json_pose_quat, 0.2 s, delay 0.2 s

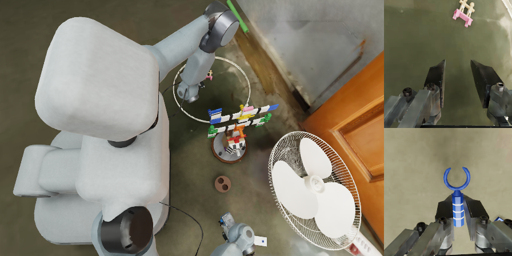R 343 -260 67, 0 1 -100, 88 47 0, 13. L 228 538 173, 24 58 -78, 87 23 44, 29. Camera 159 -190 1290, 1 38 -93, 100 -3 0
{"right": {"position": [0.343, -0.260, 0.067], "rotation": [0.002, -0.517, -0.856, -0.003], "gripper": 0.013}, "left": {"position": [0.228, 0.538, 0.173], "rotation": [0.064, -0.527, -0.782, -0.326], "gripper": 0.029}}

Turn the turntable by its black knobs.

{"right": {"gripper": 0.000}, "left": {"position": [0.235, 0.466, 0.134], "rotation": [0.005, -0.522, -0.806, -0.279], "gripper": 0.030}}
